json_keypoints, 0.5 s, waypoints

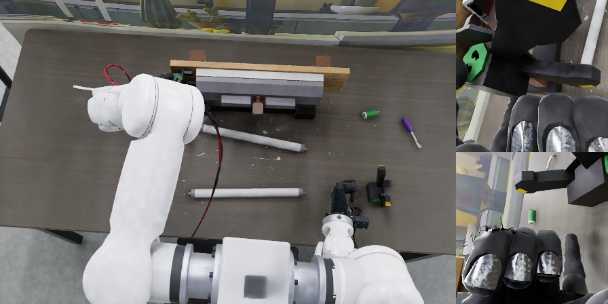R 295 -339 46, 24 -76 -60, -96 -28 -4, 62, tips -24 -116 208, -15 -193 202, 2 -128 109, 15 -127 98, 24 -125 89. L 504 220 236, 74 -67 2, 0 -2 -100, 51, tips -28 124 197, -18 188 193, -18 123 105, -6 123 92, 0 126 80. Camera -41 48 1253, 34 1 -94, 7 -100 1
{"right": {"points": [265.8, -247.6, 118.3, 334.7, -327.3, 47.7, 255.6, -350.3, 44.5], "thumb": [-24.2, -116.1, 208.0], "index": [-14.6, -193.1, 202.4], "middle": [2.3, -128.3, 109.4], "ring": [15.1, -127.2, 97.9], "little": [24.3, -125.1, 89.4]}, "left": {"points": [415.5, 300.4, 234.0, 504.3, 218.9, 200.2, 504.1, 220.3, 271.6], "thumb": [-27.9, 124.5, 197.4], "index": [-18.3, 188.0, 192.9], "middle": [-18.2, 122.7, 104.9], "ring": [-6.2, 123.0, 92.4], "little": [-0.3, 126.0, 80.1]}}

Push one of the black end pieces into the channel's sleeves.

{"right": {"points": [265.4, -248.1, 118.3, 335.0, -327.7, 47.6, 254.2, -350.9, 44.2], "thumb": [-23.8, -116.0, 208.1], "index": [-14.2, -192.7, 202.4]}, "left": {"points": [414.6, 290.8, 234.4, 504.9, 211.5, 222.4, 504.8, 211.8, 249.3], "thumb": [-28.0, 124.5, 197.4], "index": [-18.4, 188.2, 193.0], "ring": [-6.0, 123.0, 92.6]}}
